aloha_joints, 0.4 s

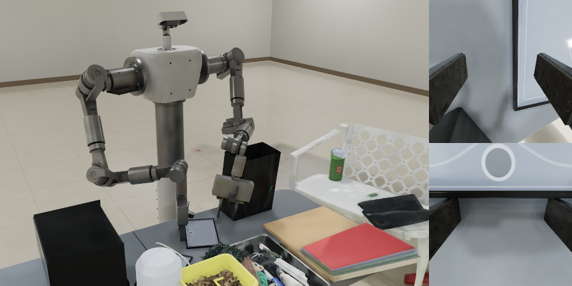R joints 128 -78 -132 -80 33 102 -16, 364 -219 14, -1 0 -100, 82 -57 -1, 77. L joints -123 -114 146 -52 -26 80 -20, 466 -55 79, -8 -24 -97, -59 -77 24, 59. Camera 1660 -1196 1020, -70 63 -34, 67 74 0
[-2.138, -1.994, 2.549, -0.909, -0.456, 1.397, -0.354, 0.63, 2.235, -1.365, -2.310, -1.388, 0.583, 1.784, -0.286, 0.82]

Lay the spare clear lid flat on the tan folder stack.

[-2.141, -1.992, 2.547, -0.909, -0.457, 1.398, -0.354, 0.64, 2.289, -1.441, -2.326, -1.278, 0.566, 1.760, -0.289, 0.82]
